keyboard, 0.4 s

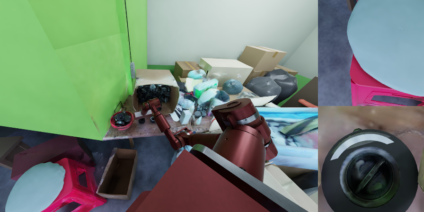R -105 683 615, -19 88 44, 92 1 39, 57. L -669 709 -10, -55 68 50, 68 1 73, 74. Base. Head -47 43. Camera 739, 5 65 76, 100 -7 0

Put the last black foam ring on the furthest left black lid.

R> a1 w2 x5
